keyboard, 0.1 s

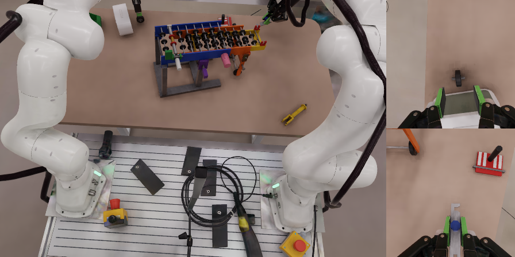R 324 917 909, -47 88 -2, -22 -9 97, 14. L -230 935 979, 0 100 0, 19 0 -98, 46. Camera 1010, 1 92 40, 100 -1 0

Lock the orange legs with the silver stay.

R> r10 s11 q5 l4 x14 L> x1
